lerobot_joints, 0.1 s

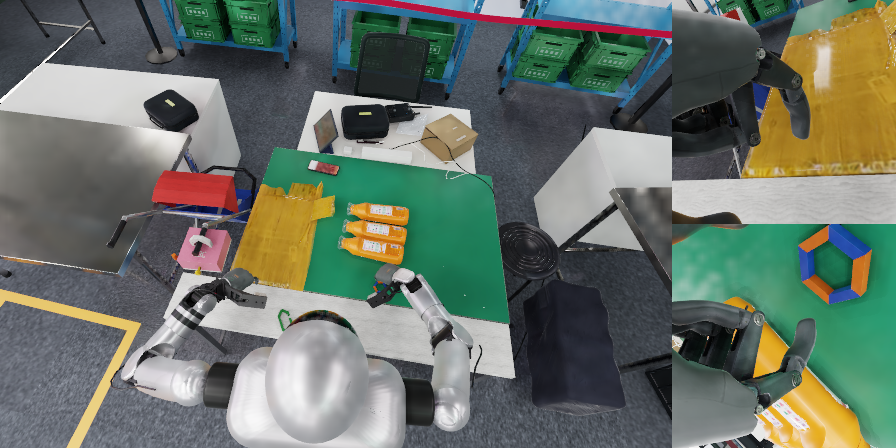R joints -48 -20 59 -53 63 17 -24, 473 -213 49, 13 -6 -99, 51 86 2, 65, tips 11 77 135, 7 147 143, -4 97 79, -24 102 82, -45 98 76. L joints -11 48 -18 -112 -29 -38 1, 355 301 168, 13 -16 -98, -73 65 -20, 60, tips -5 -80 134, -6 -145 145, -11 -95 78, -31 -98 78, -52 -94 71. Camera -85 -23 1341, 54 2 -84, 8 -100 3
{"right_j1.pos": -48.3, "right_j2.pos": -19.8, "right_j3.pos": 58.7, "right_j4.pos": -52.7, "right_j5.pos": 62.7, "right_j6.pos": 17.4, "right_j7.pos": -24.0, "right_grip.pos": 61, "right_thumb_x.pos": 11.4, "right_thumb_y.pos": 77.3, "right_thumb_z.pos": 135.2, "right_index_x.pos": 7.3, "right_index_y.pos": 146.8, "right_index_z.pos": 142.6, "right_middle_x.pos": -4.2, "right_middle_y.pos": 96.9, "right_middle_z.pos": 78.6, "right_ring_x.pos": -23.8, "right_ring_y.pos": 102.0, "right_ring_z.pos": 82.3, "right_little_x.pos": -45.2, "right_little_y.pos": 98.5, "right_little_z.pos": 75.7, "left_j1.pos": -11.0, "left_j2.pos": 48.3, "left_j3.pos": -18.1, "left_j4.pos": -111.7, "left_j5.pos": -28.9, "left_j6.pos": -37.8, "left_j7.pos": 1.3, "left_grip.pos": 57, "left_thumb_x.pos": -5.4, "left_thumb_y.pos": -80.1, "left_thumb_z.pos": 133.7, "left_index_x.pos": -6.5, "left_index_y.pos": -145.0, "left_index_z.pos": 144.9, "left_middle_x.pos": -11.4, "left_middle_y.pos": -95.3, "left_middle_z.pos": 77.7, "left_ring_x.pos": -30.9, "left_ring_y.pos": -98.3, "left_ring_z.pos": 78.2, "left_little_x.pos": -51.6, "left_little_y.pos": -94.1, "left_little_z.pos": 71.3}

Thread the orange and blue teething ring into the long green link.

{"right_j1.pos": -48.3, "right_j2.pos": -19.8, "right_j3.pos": 58.7, "right_j4.pos": -52.8, "right_j5.pos": 62.7, "right_j6.pos": 17.4, "right_j7.pos": -24.0, "right_grip.pos": 65, "right_thumb_x.pos": 11.5, "right_thumb_y.pos": 77.7, "right_thumb_z.pos": 135.1, "right_index_x.pos": 7.4, "right_index_y.pos": 146.6, "right_index_z.pos": 142.5, "right_middle_x.pos": -4.2, "right_middle_y.pos": 96.9, "right_middle_z.pos": 78.6, "right_ring_x.pos": -23.8, "right_ring_y.pos": 102.0, "right_ring_z.pos": 82.2, "right_little_x.pos": -45.2, "right_little_y.pos": 98.5, "right_little_z.pos": 75.7, "left_j1.pos": -9.8, "left_j2.pos": 44.9, "left_j3.pos": -27.3, "left_j4.pos": -113.8, "left_j5.pos": -38.8, "left_j6.pos": -35.9, "left_j7.pos": 1.6, "left_grip.pos": 61, "left_thumb_x.pos": -5.5, "left_thumb_y.pos": -79.7, "left_thumb_z.pos": 133.8, "left_index_x.pos": -6.5, "left_index_y.pos": -145.0, "left_index_z.pos": 144.9, "left_middle_x.pos": -11.4, "left_middle_y.pos": -95.3, "left_middle_z.pos": 77.7, "left_ring_x.pos": -30.9, "left_ring_y.pos": -98.3, "left_ring_z.pos": 78.2, "left_little_x.pos": -51.6, "left_little_y.pos": -94.1, "left_little_z.pos": 71.3}
